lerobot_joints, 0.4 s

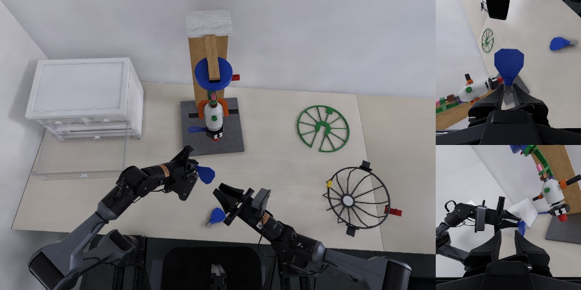R joints 62 56 -23 27 -33 14, 165 -16 313, 57 82 1, 65 -45 -61, 25. L joints -39 68 -59 -14 44 99, 244 75 278, 45 -53 -72, -62 40 -67, 18. Camera -6 -3 1088, 37 0 -93, 6 -100 2
{"right_j1.pos": 61.8, "right_j2.pos": 55.8, "right_j3.pos": -22.9, "right_j4.pos": 26.6, "right_j5.pos": -32.7, "right_j6.pos": 14.5, "right_grip.pos": 26, "left_j1.pos": -39.2, "left_j2.pos": 67.7, "left_j3.pos": -58.8, "left_j4.pos": -14.2, "left_j5.pos": 43.9, "left_j6.pos": 98.9, "left_grip.pos": 18}

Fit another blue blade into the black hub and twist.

{"right_j1.pos": 61.8, "right_j2.pos": 55.8, "right_j3.pos": -22.9, "right_j4.pos": 26.6, "right_j5.pos": -32.7, "right_j6.pos": 14.5, "right_grip.pos": 24, "left_j1.pos": -39.8, "left_j2.pos": 62.1, "left_j3.pos": -57.3, "left_j4.pos": -15.0, "left_j5.pos": 42.0, "left_j6.pos": 100.4, "left_grip.pos": 0}
